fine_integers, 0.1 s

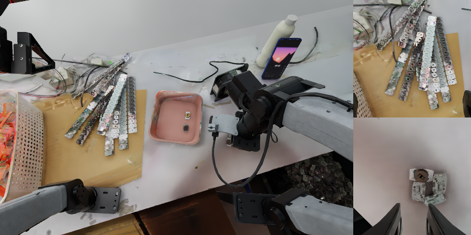R 193 -179 68, -4 -2 -100, 98 -18 -4, 25. L 269 320 308, 46 0 -89, -1 -100 0, 98. Camera 56 -4 554, 39 4 -92, 5 -100 -2
19268,-17913,6780,-24074,-20018,750,2523,26868,32015,30835,-30521,127,-7368,9820

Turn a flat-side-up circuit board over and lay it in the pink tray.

19724,-18737,6352,-24218,-19998,144,2408,26870,32015,30840,-30521,126,-7372,9820
